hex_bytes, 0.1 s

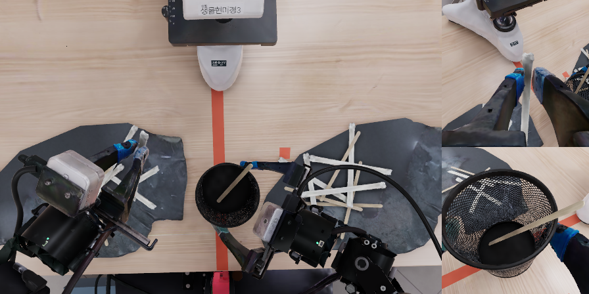R 14 578 -65, -83 40 38, 41 0 91, 87. L -99 466 1, 50 50 71, 85 -12 -52, 8. Camera 706, 0 100 1, 100 0 0

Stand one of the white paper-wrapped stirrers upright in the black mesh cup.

80080080080080080081A8928BC7EA79E8CB826F55
